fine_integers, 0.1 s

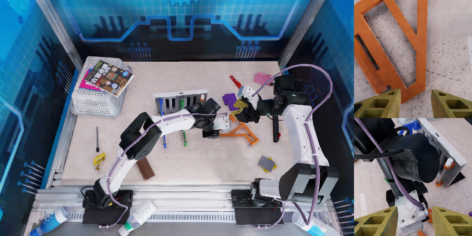R 282 -205 261, 30 76 -57, 93 -36 0, 31. L 296 -169 49, 8 -58 -81, -100 1 -10, 28. Camera -151 12 970, 49 1 -87, 0 -100 -1
28239,-20505,26102,-19796,-13635,-10334,3140,29599,-16887,4860,18643,-19372,6933,2829

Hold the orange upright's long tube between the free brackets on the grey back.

28237,-20504,26098,-19795,-13634,-10332,3194,29060,-18523,3897,18148,-19326,6880,2842
